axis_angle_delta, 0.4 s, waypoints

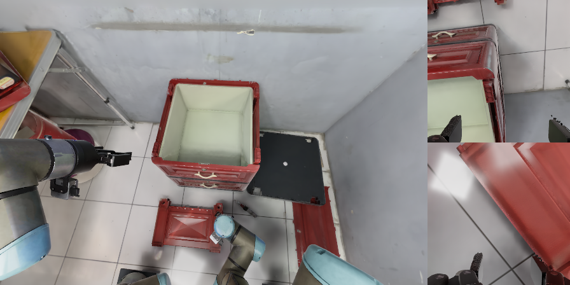R 301 -74 109, 4 -6 -100, 62 78 -2, 52. L 460 280 646, 42 -5 -91, 13 99 0, 88. Camera 296 -44 1135, 41 7 -91, 9 -100 -4

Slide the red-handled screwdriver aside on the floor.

right position: 3.3 -5.7 -0.7; rotation: 0.04 0.01 -1.00 37.4; gripper: 5.3
left position: 0.0 0.0 0.0
